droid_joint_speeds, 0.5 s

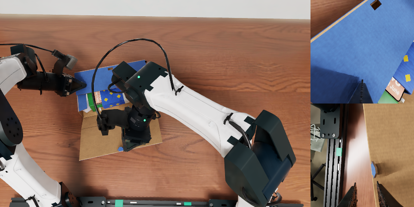R joints 49 111 92 -72 -36 -45, 171 85 157, -46 37 -81, 89 18 -42, 23. L joints 19 117 76 -47 47 47, 391 267 78, 28 -67 -69, -56 -70 45, 0. Camera 43 1 750, 39 1 -92, 2 -100 -1

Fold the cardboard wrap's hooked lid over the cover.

[0.28, -0.51, -0.56, 0.56, 0.60, 0.35, 1.00, 0.00, 0.00, 0.00, 0.00, 0.00, 0.00, 1.00]
